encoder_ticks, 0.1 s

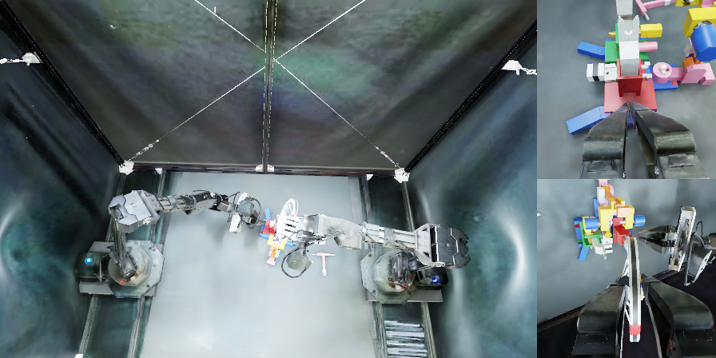R joints -8 -6 1 -8 76 -84, 86 -81 286, 18 29 -94, 18 93 32, 9. L joints 38 20 29 -96 40 132, 178 11 70, -19 -83 -53, -97 24 -2, 0. Camera -202 5 1269, 43 -2 -90, 2 -100 3
1957,1980,2063,1955,2908,1090,9,2479,2277,2379,953,2506,3551,0

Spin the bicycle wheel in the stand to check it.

1918,2095,1933,1987,3040,1059,0,2473,2284,2372,952,2508,3547,0
